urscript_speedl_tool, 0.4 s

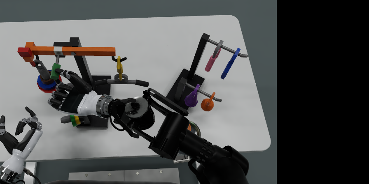R -218 595 346, -50 -31 81, -50 87 2, 17, tips -67 117 185, -76 161 203, -73 119 151, -92 124 140, -112 128 130. L -362 718 275, -56 -5 83, 78 31 55, 60, tips 48 103 185, 50 195 193, 53 127 144, 74 131 135, 95 135 126. Camera 894, 0 90 44, 100 0 0

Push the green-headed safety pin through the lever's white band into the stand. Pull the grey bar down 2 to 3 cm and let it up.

speedl(in_tool([0.029, 0.001, 0.038, 0.00, 0.00, 0.00]), a=5) # right
rq_move(255) # right
set_thumb([0.000, 0.000, 0.000]) # right
set_index([0.000, 0.000, 0.000]) # right
set_middle([0.000, 0.000, 0.000]) # right
set_ring([0.000, 0.000, 0.000]) # right
set_little([0.000, 0.000, 0.000]) # right
speedl(in_tool([0.000, 0.000, 0.000, 0.00, 0.00, 0.00]), a=5) # left
rq_move(70) # left
set_thumb([0.000, 0.000, 0.000]) # left
set_index([0.000, 0.000, 0.000]) # left
set_middle([0.000, 0.000, 0.000]) # left
set_ring([0.000, 0.000, 0.000]) # left
set_little([0.000, 0.000, 0.000]) # left
